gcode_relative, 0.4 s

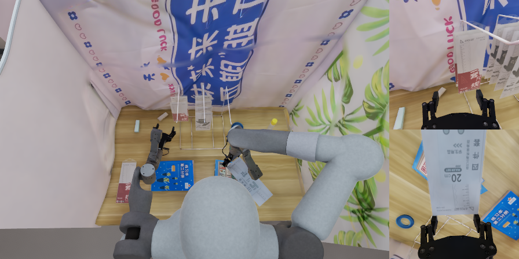R 326 -98 190, -4 -2 -100, -66 75 1, 67. L 466 224 194, 95 -14 -27, -15 -99 -2, 71. Camera 35 54 1211, 39 2 -92, 5 -100 -1

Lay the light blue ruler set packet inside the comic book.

T1 G91 G1 X-33.6 Y47.9 Z-8.5 A0.0 B-0.3 C5.6 S53.7
